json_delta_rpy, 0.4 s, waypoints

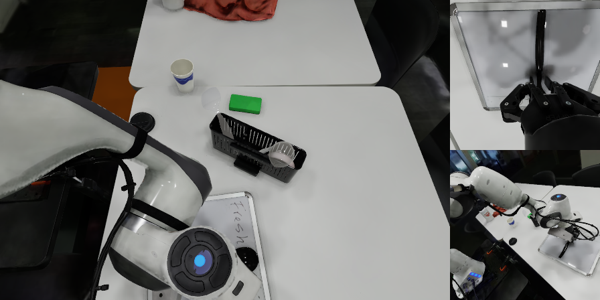R 555 -325 33, 0 0 -100, -7 100 0, 36. Camera 584 -340 666, 2 45 -89, 100 -6 -1

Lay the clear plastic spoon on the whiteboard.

{"arm": {"position": {"x": 0.5, "y": 6.5, "z": 32.9}, "rotation": {"roll": 0.1, "pitch": 0.4, "yaw": -0.6}, "grip": 0.40}}
